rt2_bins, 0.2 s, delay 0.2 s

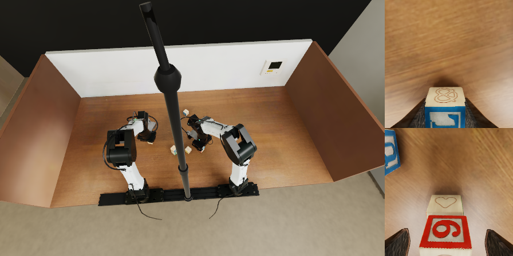R 262 -83 53, -2 0 -100, 72 -69 -1, 61. L 343 238 24, 14 -4 -99, -25 -97 0, 30. Camera -171 0 995, 52 -3 -86, -7 -100 0

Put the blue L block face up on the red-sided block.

0 132 119 154 129 126 120 97 130 111 147 127 129 121 204
